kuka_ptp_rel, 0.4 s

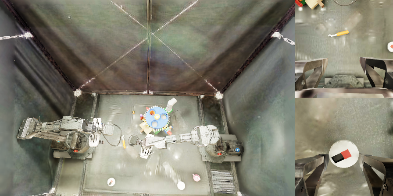R joints 3 24 -4 0 67 21, -31 -3 84, -1 3 -100, 95 -30 -2, 49. L joints 0 -37 26 0 84 0, 3 254 276, 0 -28 -96, -100 -1 0, 57. Camera -223 0 1250, 44 0 -90, 2 -100 1

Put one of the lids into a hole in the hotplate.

R: PTP_REL {A1 -6.40, A2 -8.94, A3 5.17, A4 -0.21, A5 2.36, A6 24.17}
R: GRIP(6.6)
L: GRIP(57.4)
